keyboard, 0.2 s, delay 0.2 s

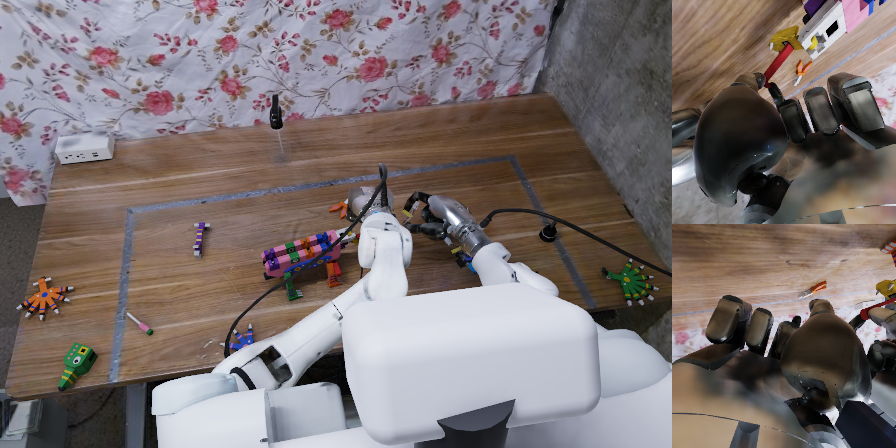R 162 964 783, -77 57 29, -19 22 -96, 23, tips 2 -155 237, 3 -187 239, 9 -149 145, 31 -152 139, 49 -153 126. L 97 944 741, 7 99 16, -39 -12 91, 7, tips -28 162 221, -29 180 219, -17 158 128, 3 162 122, 21 171 111. Camera 1060, 0 78 62, 100 0 0

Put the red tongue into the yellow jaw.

R> x2 L> f6 k2 j5 x7
